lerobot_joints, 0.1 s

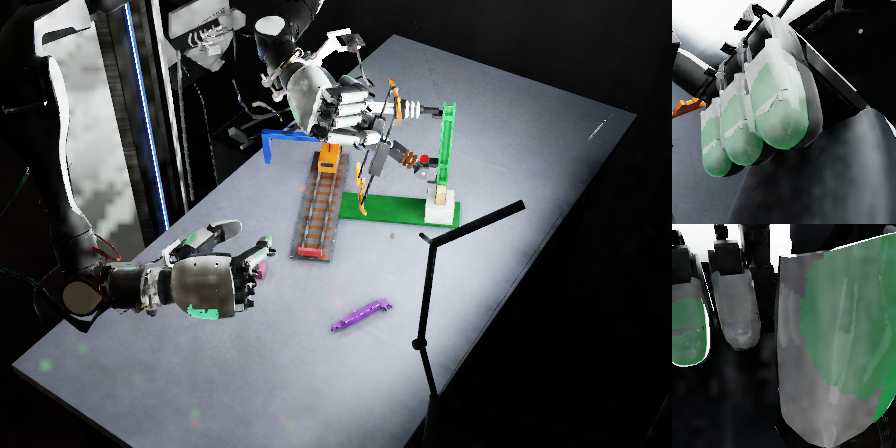R joints -77 -55 86 11 82 36, 434 -260 217, -4 95 31, -100 -3 -2, 37, tips 33 103 74, 35 42 79, 22 75 8, 38 73 -4, 53 71 -16. L joints 4 -87 50 98 49 36, 503 -28 289, 64 24 -73, 56 -79 23, 12, tips 28 -92 77, 26 -53 78, 19 -74 16, 36 -73 4, 52 -73 -7. Camera 999 -866 1044, -40 59 -70, 83 56 0
{"right_j1.pos": -77.3, "right_j2.pos": -55.3, "right_j3.pos": 86.3, "right_j4.pos": 10.7, "right_j5.pos": 81.7, "right_j6.pos": 36.0, "right_grip.pos": 39, "right_thumb_x.pos": 33.1, "right_thumb_y.pos": 103.4, "right_thumb_z.pos": 73.6, "right_index_x.pos": 34.7, "right_index_y.pos": 41.5, "right_index_z.pos": 78.8, "right_middle_x.pos": 21.7, "right_middle_y.pos": 75.0, "right_middle_z.pos": 8.3, "right_ring_x.pos": 38.1, "right_ring_y.pos": 72.6, "right_ring_z.pos": -4.4, "right_little_x.pos": 53.3, "right_little_y.pos": 70.8, "right_little_z.pos": -16.1, "left_j1.pos": 3.8, "left_j2.pos": -87.0, "left_j3.pos": 50.5, "left_j4.pos": 97.9, "left_j5.pos": 48.7, "left_j6.pos": 36.4, "left_grip.pos": 13, "left_thumb_x.pos": 27.6, "left_thumb_y.pos": -92.1, "left_thumb_z.pos": 76.8, "left_index_x.pos": 26.1, "left_index_y.pos": -52.7, "left_index_z.pos": 78.3, "left_middle_x.pos": 19.1, "left_middle_y.pos": -73.8, "left_middle_z.pos": 16.0, "left_ring_x.pos": 35.5, "left_ring_y.pos": -73.3, "left_ring_z.pos": 4.2, "left_little_x.pos": 51.8, "left_little_y.pos": -73.2, "left_little_z.pos": -7.4}

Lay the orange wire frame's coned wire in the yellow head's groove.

{"right_j1.pos": -77.3, "right_j2.pos": -55.3, "right_j3.pos": 86.3, "right_j4.pos": 10.7, "right_j5.pos": 81.7, "right_j6.pos": 36.0, "right_grip.pos": 46, "right_thumb_x.pos": 33.1, "right_thumb_y.pos": 103.3, "right_thumb_z.pos": 73.6, "right_index_x.pos": 34.7, "right_index_y.pos": 41.7, "right_index_z.pos": 78.7, "right_middle_x.pos": 21.8, "right_middle_y.pos": 75.1, "right_middle_z.pos": 8.3, "right_ring_x.pos": 38.1, "right_ring_y.pos": 72.6, "right_ring_z.pos": -4.4, "right_little_x.pos": 53.3, "right_little_y.pos": 70.8, "right_little_z.pos": -16.1, "left_j1.pos": 7.4, "left_j2.pos": -88.5, "left_j3.pos": 49.1, "left_j4.pos": 103.2, "left_j5.pos": 43.9, "left_j6.pos": 39.3, "left_grip.pos": 1, "left_thumb_x.pos": 27.6, "left_thumb_y.pos": -92.4, "left_thumb_z.pos": 76.9, "left_index_x.pos": 26.1, "left_index_y.pos": -52.6, "left_index_z.pos": 78.3, "left_middle_x.pos": 19.1, "left_middle_y.pos": -73.8, "left_middle_z.pos": 16.0, "left_ring_x.pos": 35.5, "left_ring_y.pos": -73.3, "left_ring_z.pos": 4.2, "left_little_x.pos": 51.8, "left_little_y.pos": -73.2, "left_little_z.pos": -7.4}
